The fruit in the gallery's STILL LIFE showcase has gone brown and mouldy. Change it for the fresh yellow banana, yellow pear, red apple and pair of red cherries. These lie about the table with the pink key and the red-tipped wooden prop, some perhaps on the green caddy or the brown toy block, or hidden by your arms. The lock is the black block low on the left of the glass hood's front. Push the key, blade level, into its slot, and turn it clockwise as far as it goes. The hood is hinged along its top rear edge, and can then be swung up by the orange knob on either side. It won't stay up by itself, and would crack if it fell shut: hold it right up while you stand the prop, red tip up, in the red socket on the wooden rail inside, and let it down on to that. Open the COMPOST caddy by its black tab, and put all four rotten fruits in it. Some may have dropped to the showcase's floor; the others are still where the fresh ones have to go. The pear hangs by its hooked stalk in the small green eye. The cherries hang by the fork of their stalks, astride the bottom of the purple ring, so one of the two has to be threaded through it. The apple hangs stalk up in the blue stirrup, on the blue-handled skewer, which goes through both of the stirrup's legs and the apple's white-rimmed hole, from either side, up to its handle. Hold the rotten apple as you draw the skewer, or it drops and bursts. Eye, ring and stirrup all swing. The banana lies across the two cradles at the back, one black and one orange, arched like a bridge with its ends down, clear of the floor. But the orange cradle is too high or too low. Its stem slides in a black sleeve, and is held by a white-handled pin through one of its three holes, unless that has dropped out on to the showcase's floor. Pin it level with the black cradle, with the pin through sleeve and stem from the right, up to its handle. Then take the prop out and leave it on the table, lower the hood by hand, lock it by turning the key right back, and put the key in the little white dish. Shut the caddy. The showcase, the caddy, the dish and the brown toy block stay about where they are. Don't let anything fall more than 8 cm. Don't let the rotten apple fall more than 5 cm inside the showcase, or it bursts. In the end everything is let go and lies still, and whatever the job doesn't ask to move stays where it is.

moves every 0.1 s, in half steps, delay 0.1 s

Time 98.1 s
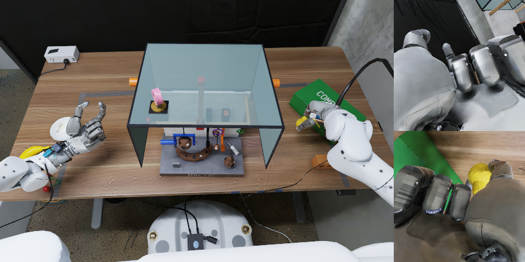C560 R593691368497600493442493419038e627629257 L419657367545417533579554529029e387612268

R467518454506518498490
R454528441502518502490
R463520459500510502490e478536494
R472512472502508500490e469550484
R476514470502510502490
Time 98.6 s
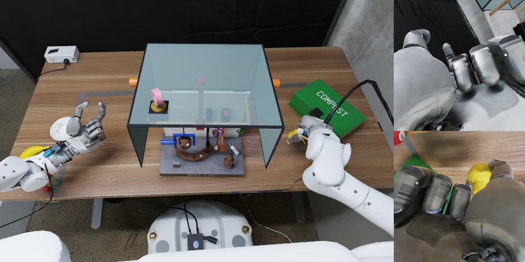C560 R586694358497600498432496427038e623637256 L419657367545417533579554529029e387612268

R476524464500510502490
R484520471500508502490e458552469
R484520475498508502490
R491514479500508502490
R491510485e475524480
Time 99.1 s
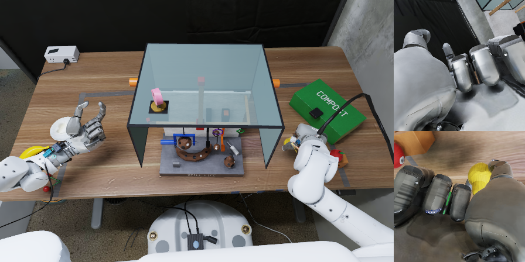C560 R581697352497600500426497432038e614648251 L419657367545417533579554529029e387612268

R493508485500504500490
R493510483500506500490
R491510485e468528476
R495508492e466528470
R501508492
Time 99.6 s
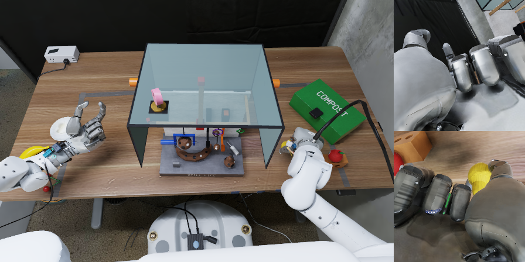C560 R579698349497600501425498434038e609653247 L419657367545417533579554529029e387612268

R504504496
R504502498
R502502498
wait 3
R496502498500502500490e488508495
R485506491504506502490e462524477
R473512480504508502490e431540453
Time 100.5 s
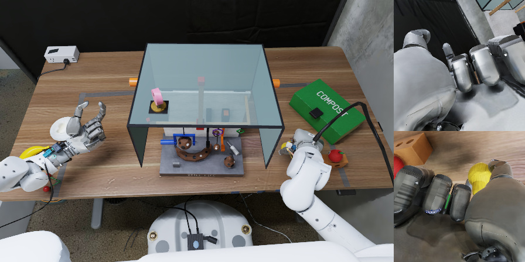C560 R578699348497600503423499436038e602657242 L419657367545417533579554529029e387612268

R472518468502510502490e408544437
R477520460500514502490e400536433
R487520459498516500490e410524442
R492516469496510502490e439512462
R495510484e473504482
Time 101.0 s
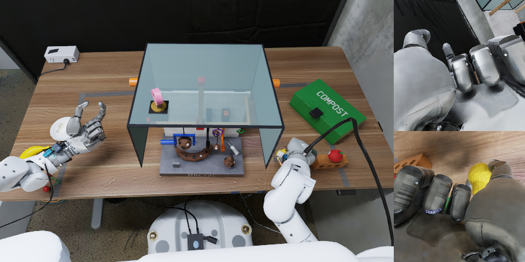C560 R573702341497600503417500443038e585664231 L419657367545417533579554529029e387612268

R502502496
hold
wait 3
R500512500
R500524500
R500530496e469502478
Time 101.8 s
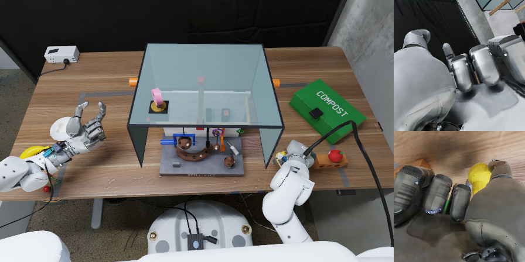C560 R574704341497600504417499444038e581665228 L419657367545417533579554529029e387612268

R500526496e462502475
R501524492
R500520496
R500516498
R500516498e481500489
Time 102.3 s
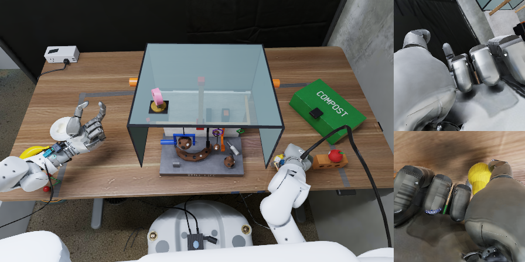C560 R574709341497600503417499444038e577665225 L419657367545417533579554529029e387612268

R500516498e477500486
R500516496
R502510496
R500504498
hold
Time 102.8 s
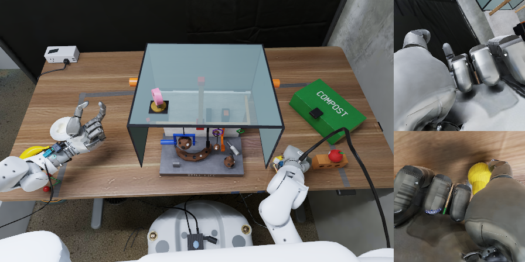C560 R574711341497600503417499444038e574665224 L419657367545417533579554529029e387612268

hold
R500502498500500500524
R500502498500500500524
R500502498500500500519
hold
hold
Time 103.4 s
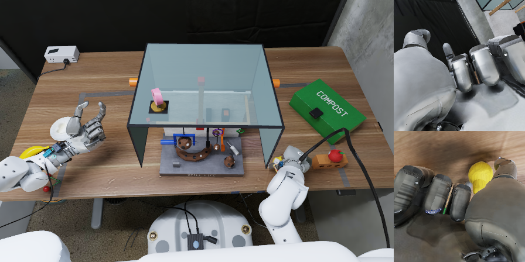C560 R574711340497600503417499444056e574665224 L419657367545417533579554529029e387612268

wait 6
R500480500
R500460500
R502446502
R502446504
R510454497500496494500
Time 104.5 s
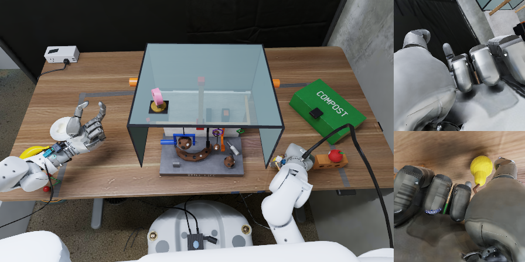C560 R574703339497600503417499444056e575664223 L419657367545417533579554529030e387612268

R517462489497492490500e503496486
R531478482493484483500e518490475
R544488477491480479500
R549494487492482475500
R544496501494484477500
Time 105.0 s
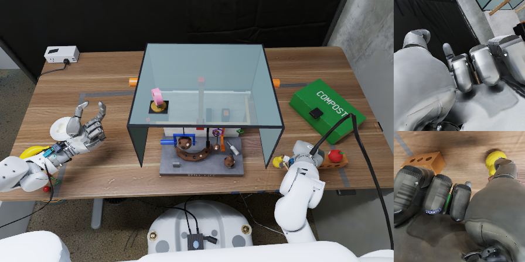C560 R581698336512599498426508433056e580663221 L419657367545417533579554529030e387612268

R533496508493486483500
R527498510495490486500e510498501
R519498513499492490500e498500500
R513500513499494492500
R515500511499494492500
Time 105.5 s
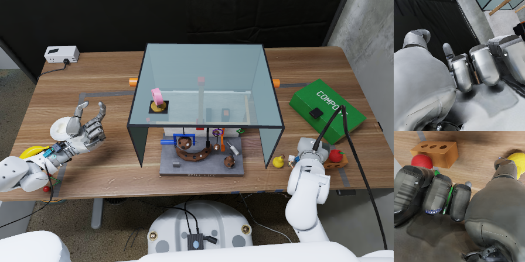C560 R587697339522597497433513427056e586661221 L419657367545417533579554529030e387612268

R513498511499494492500
R513498511499494492500
R511498511498494494500e496502504
R507498509e490504499
R504500502
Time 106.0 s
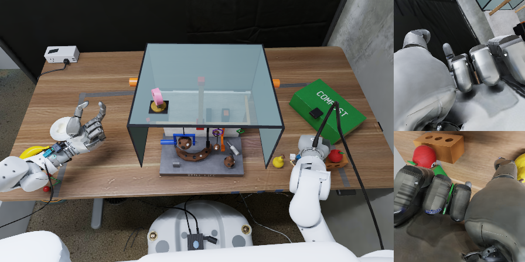C560 R589697341528596496438516423056e588661222 L419657367545417533579554529030e387612268

hold
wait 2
R504498506500498496500e502500504
R509494521501488488500e513498509
R515486541502476476500e531494518
R522480560500466466500e548490529
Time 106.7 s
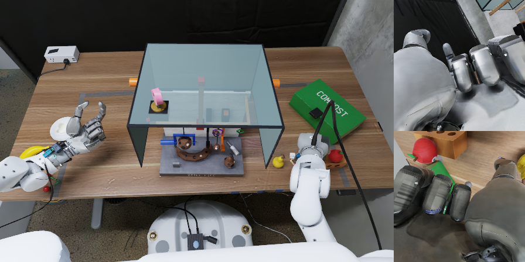C560 R591697345536593500447521418056e591660224 L419657367545417533579554529030e387612268

R523476574501458458500e559484540
R524472584499452452500e567476545
R522476586498448450500e571470551
R520478584496444450500e572462553
R521482576491444451500e572454553
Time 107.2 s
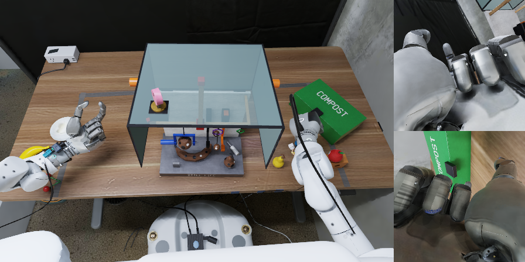C560 R594693363564574519493530405056e604655233 L419657367545417533579554529030e387612268

R525484566489448453500e568448555
R528486554487452457500e560446552
R531490542485458461500e553446548
R534492530484464467500e545448543
R533490520486472475500e536454535
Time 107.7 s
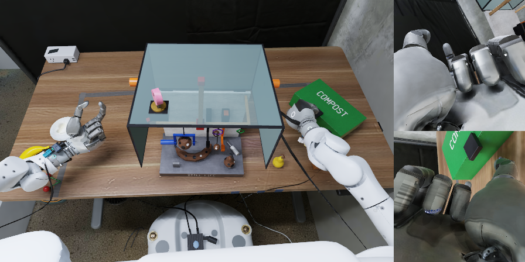C560 R599692376573551545547509412056e619642245 L419657367545417533579554529030e387612268

R527490514489480481500e524464526
R517492509495490488500e515478515
R510494505498496496500e506490506
hold
hold
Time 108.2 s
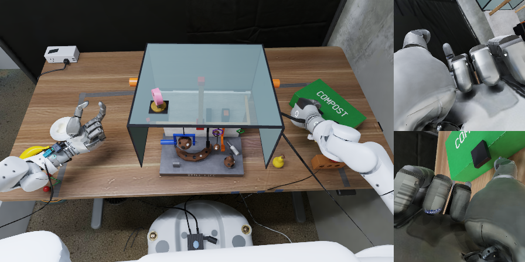C560 R603690378573547549556500417056e624637249 L419657367545417533579554529030e387612268

hold
hold
R512510507
R523518516
R529516520
R525510520
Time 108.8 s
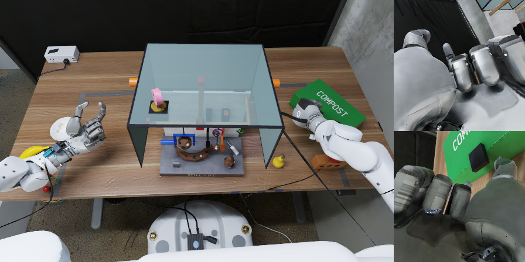C560 R606693379573548549556499417056e624637250 L419657367545417533579554529030e387612268

R519508515
R509504509
R507502509
R509502511
R513504511
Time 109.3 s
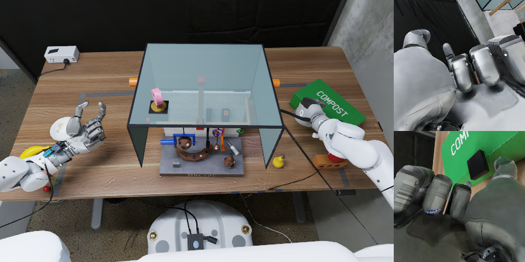C560 R609695382573548549556499417056e623637252 L419657367545417533579554529030e387612268

R511504509500502498500
R511504509
R507502509
R504500506
hold
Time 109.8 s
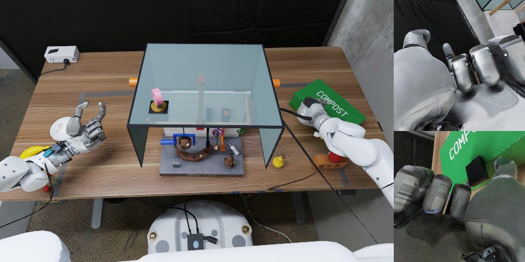C560 R612697384574547548555499417056e623637253 L419657367545417533579554529030e387612268

hold
hold
hold
R500498500502500500460
R500500500500500500460
R500502498500500500471
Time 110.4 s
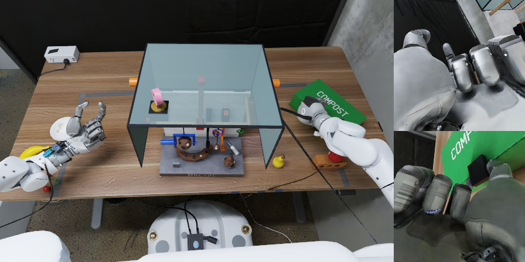C560 R612696384574547549555500417032e623637253 L419657367545417533579554529030e387612268

R500502498500500500471
R500502498500500500471
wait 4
R502490500
R502478502498500502490
R504466504
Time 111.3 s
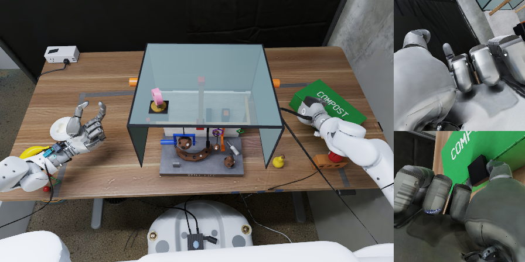C560 R612696384573548548555499417032e623636253 L419657367545417533579554529030e387612268

R508456507500500502490
R513438513500500502490
R521424520500500502490
R528416526502500502490
R536414531502500502490
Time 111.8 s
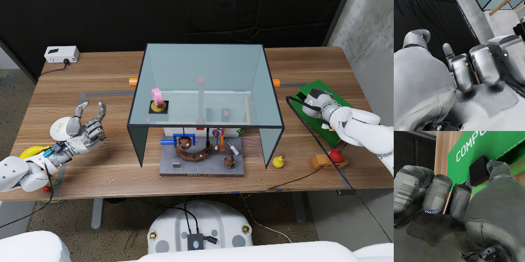C560 R613686384571553546556498417032e626632255 L419657367545417533579554529030e387612268

R544414535502502502490
R549416540502502502490
R553424542502502502490
R557428544504504502490
R561436544502504504490
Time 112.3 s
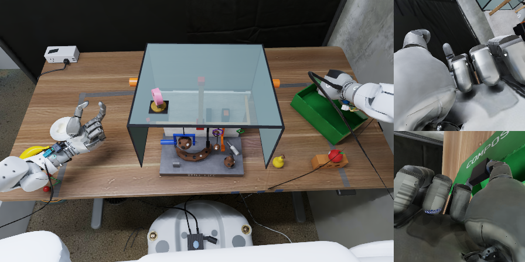C560 R622671390569557545556498417033e629623263 L419657367545417533579554529030e387612268

R561444544
R567450547502502502490
R567458547500502504490e490480555
R569466547e486484561
R567474549500504504490
